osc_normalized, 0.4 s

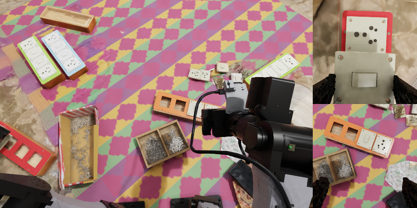R 275 -194 296, 44 1 -90, 0 -100 -1, 94. L 290 598 111, 22 37 -90, 85 -53 -1, 72. Camera 145 -1 764, 36 -3 -93, -7 -100 0

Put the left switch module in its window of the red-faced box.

[0.000, 0.000, 0.000, 0.000, 0.000, 0.000, -1.00, -0.001, -0.005, -0.051, 0.000, 0.000, 0.000, -0.32]
